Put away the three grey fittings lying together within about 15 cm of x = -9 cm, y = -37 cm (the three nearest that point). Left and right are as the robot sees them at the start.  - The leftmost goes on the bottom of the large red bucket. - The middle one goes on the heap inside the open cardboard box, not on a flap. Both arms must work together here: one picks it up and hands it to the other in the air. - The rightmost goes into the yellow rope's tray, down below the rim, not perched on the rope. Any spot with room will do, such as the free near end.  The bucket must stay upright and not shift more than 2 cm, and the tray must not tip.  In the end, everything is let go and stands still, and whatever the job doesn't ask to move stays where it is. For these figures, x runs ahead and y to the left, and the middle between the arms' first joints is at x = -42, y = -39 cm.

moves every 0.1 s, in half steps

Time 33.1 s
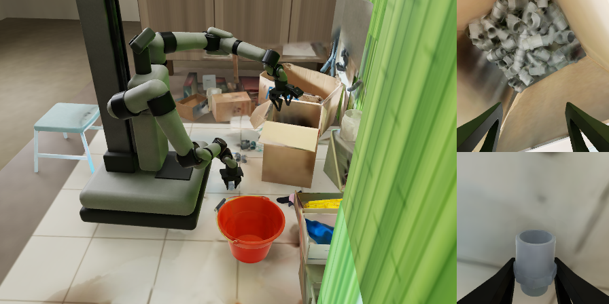C535 R503793593498600499597502523035e465700530 L562704631516599501427512433059e479634653

L496470504
L499476506
L498478502
L496482500
L498482500500500498500
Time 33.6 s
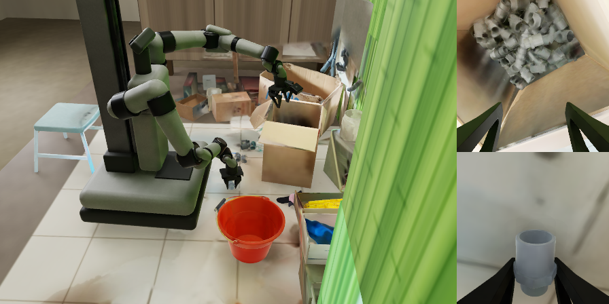C535 R503792593499600500597501524035e465700529 L561700631517599501427513433059e477632654

L498482502
L498482504
L500486504e495484494
L500490504e495486494
L506490503
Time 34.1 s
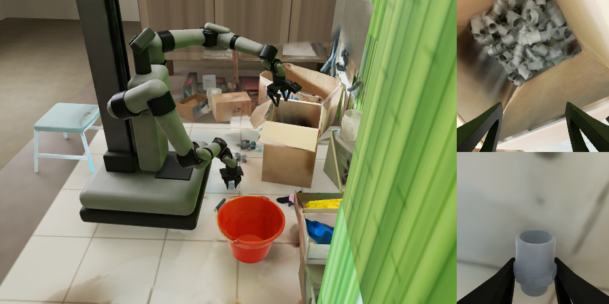C535 R503792593499600500597501524035e465700529 L559699631516599501428512432059e476630654

L510488499
L508490499
L508490499
L508490497
L508490497
L508490499
L508490499
L506492497
L506492497
L506490499
L506492499
L506492499
L508490499
L508492499
L506492497
L506492497
L506490497
L506492499
L506492499
L506492499
L508490499
L506492499
L506492497
L506492497
L506492497
R501456492 L506494497
R503410486 L506494497
R514396457 L504496498
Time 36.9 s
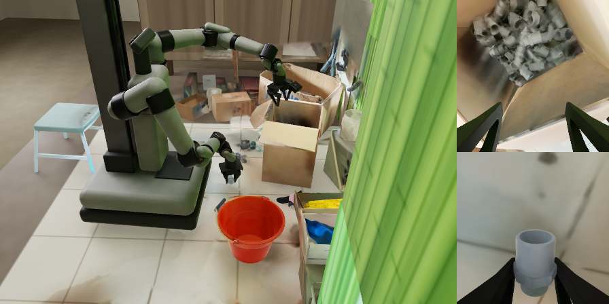C535 R503781593500600502597500525035e466695523 L560699631517599501427513432059e476630653

R520408428 L504496500
R515428400494504503490 L504496500
R517432396494504503490 L502496500
R519430398 L502496500
R521426404 L504494500
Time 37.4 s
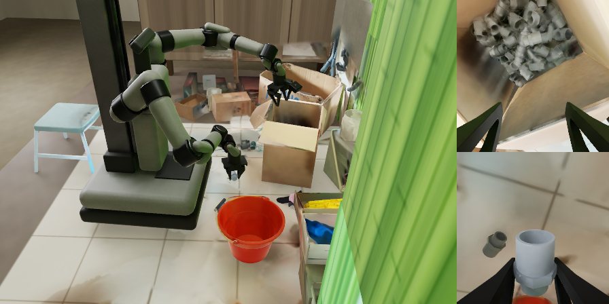C535 R506762572499600501597500525035e466679504 L560699631517599501427513432059e476630653

R519426404 L504494500
R517426402 L502496500
R519432398 L502496500
R519436396 L504496502
R516454406 L504496500
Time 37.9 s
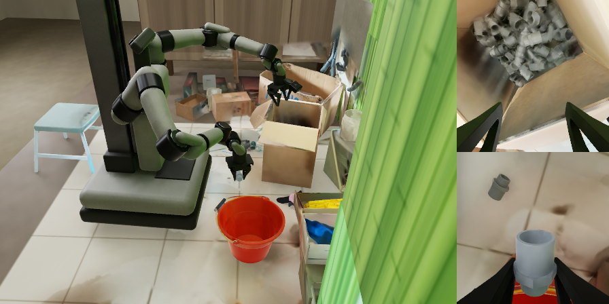C535 R512745549500600500597500525035e458662489 L560699631517599501427513432059e476630653

R513466419 L502496500
R509472427 L502496500
R504482453 L504496500
R508486451 L504496500
R507488443 L502496500
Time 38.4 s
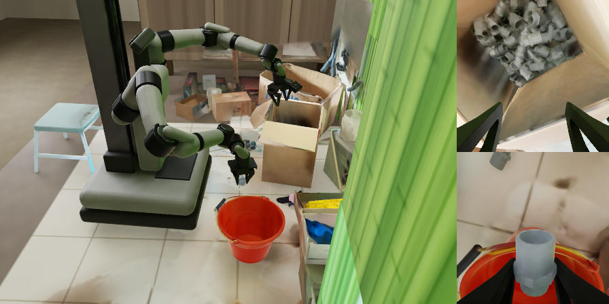C535 R514739536499600501597500526035e451654483 L560699631517599501427513432059e476630653

R515486420 L502496500
R510494437496506502490e477492486 L504496500
R509498441e479496488 L504496500
R506502437 L502496500
R507506419 L502496500
